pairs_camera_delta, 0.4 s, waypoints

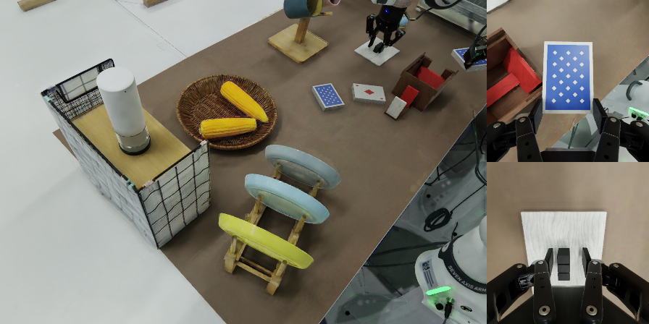R 471 -410 1188, -6 57 82, -67 -63 39, 40. L 691 -290 985, 8 23 97, 99 -15 -5, 66. Camera 732, 7 -57 -82

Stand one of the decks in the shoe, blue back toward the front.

R: position x=+4 y=-12 z=-65 rotation rx=+4.8 ry=-4.5 rz=+2.4 grip=-1 | L: position x=-143 y=+2 z=-39 rotation rx=-4.2 ry=+28.4 rz=+6.1 grip=-40
